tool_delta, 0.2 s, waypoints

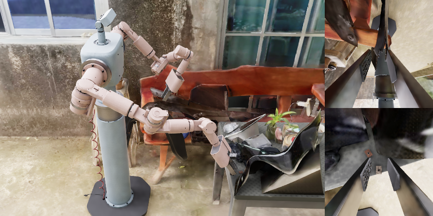R 377 1247 1242, 54 82 -18, -30 0 -95, 31. L 11 1151 1801, -48 87 -13, 25 0 -97, 30. Camera 1283, 0 56 83, 100 0 0

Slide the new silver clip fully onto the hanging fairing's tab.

R499501503501500501501 L498501503499500500501
